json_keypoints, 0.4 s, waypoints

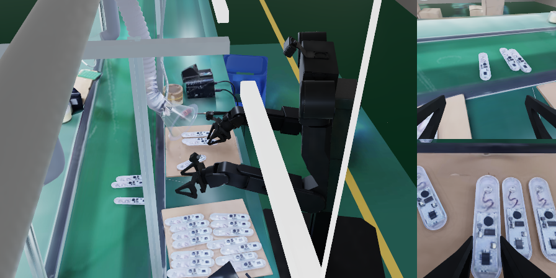R 391 -134 35, 69 15 -71, 21 -98 1, 33. L 448 227 93, 94 -1 -35, 0 -100 1, 99. Camera 163 1561 1213, 11 -82 -56, -99 -14 0
{"right": {"points": [309.0, -151.9, 120.3, 385.7, -108.6, 34.7, 397.1, -160.0, 35.1]}, "left": {"points": [335.3, 227.8, 135.5, 447.3, 167.3, 93.7, 447.7, 286.7, 92.4]}}

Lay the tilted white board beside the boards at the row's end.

{"right": {"points": [314.2, -154.0, 112.3, 392.1, -116.4, 26.7, 400.9, -155.2, 27.0]}}
